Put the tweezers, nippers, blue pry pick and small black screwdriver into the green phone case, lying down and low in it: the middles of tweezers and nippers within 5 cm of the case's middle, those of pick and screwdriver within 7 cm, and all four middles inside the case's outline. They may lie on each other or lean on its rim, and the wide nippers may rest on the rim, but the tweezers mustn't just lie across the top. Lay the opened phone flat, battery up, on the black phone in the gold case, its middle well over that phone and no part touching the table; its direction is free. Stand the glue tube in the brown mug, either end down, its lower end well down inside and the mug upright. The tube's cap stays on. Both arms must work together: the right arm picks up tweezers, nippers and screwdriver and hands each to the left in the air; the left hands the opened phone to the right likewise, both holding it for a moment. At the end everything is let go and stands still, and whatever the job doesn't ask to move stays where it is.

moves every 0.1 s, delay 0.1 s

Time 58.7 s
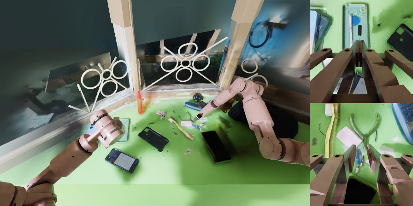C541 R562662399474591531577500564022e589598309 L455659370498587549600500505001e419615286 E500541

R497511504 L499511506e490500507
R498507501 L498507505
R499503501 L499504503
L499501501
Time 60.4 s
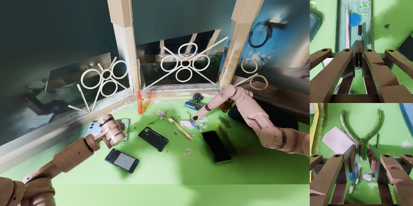C541 R559673405474591532577500564022e589591314 L455670377497587549600500506001e415614290 E500541

R500501500500500500477 L500501500501500500516
R500501500500500500488 L500500500500500500512e496500503
R500501500500500500491 Le496499504
R500501500500500500491
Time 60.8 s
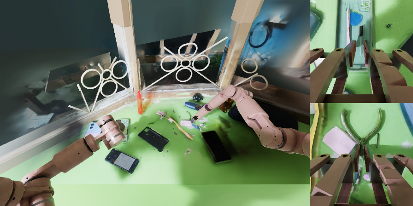C541 R559673405474591532577500564010e589591314 L454671377497587549600500507015e415614290 E500541

R500500500500500500491
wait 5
R500499500 L500498498
R500498500 L501495497
R500494500 L501492494
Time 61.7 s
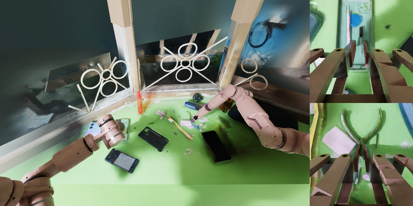C541 R559673405474591532577499564010e589591314 L454670377497587550600500507015e414614290 E500541

R500491500 L500488492
R500490500 L501487492
R500490500 L501487492
R500493501 L501491494
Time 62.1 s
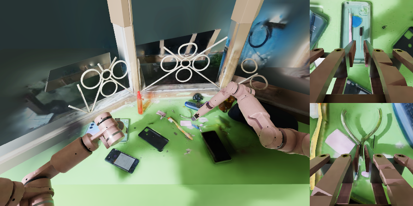C541 R560669405474591532577499563010e589591314 L454664374497587550600500507015e415615290 E500541

R500495501 L501494496
R500497500 L500497498
hold
hold
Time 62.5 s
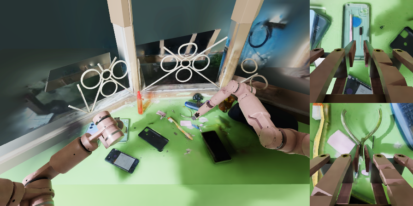C541 R560667405474591532577499563010e589591314 L454662373497587550600500507015e416615289 E500541

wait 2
R498496498 L503498497500504500500
R496492496 L507496494500508500500
R487489491500496500491 L513491488500514500505
R480488485500492500491 L518487483500520500505
